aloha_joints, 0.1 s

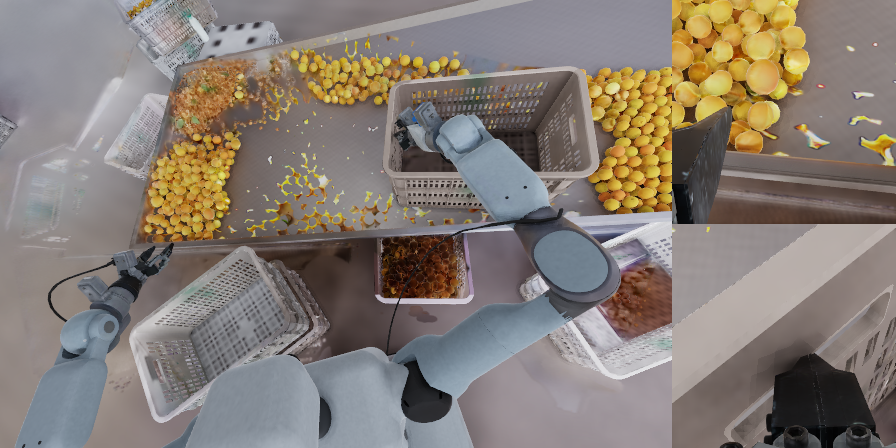R joints -99 -31 56 82 102 -26 -23, 661 -373 622, 69 33 -65, 45 -90 1, 0. L joints 42 44 -8 -113 -124 21 8, 514 403 718, 82 -14 -56, -17 -98 0, 65. Camera 90 -238 1429, 39 14 -91, -25 -94 -25
[0.741, 0.762, -0.136, -1.976, -2.171, 0.375, 0.133, 0.64, -1.732, -0.537, 0.969, 1.434, 1.785, -0.448, -0.400, 0.00]

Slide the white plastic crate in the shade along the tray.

[0.741, 0.762, -0.136, -1.976, -2.171, 0.375, 0.133, 0.65, -1.757, -0.578, 0.998, 1.479, 1.841, -0.434, -0.344, 0.00]
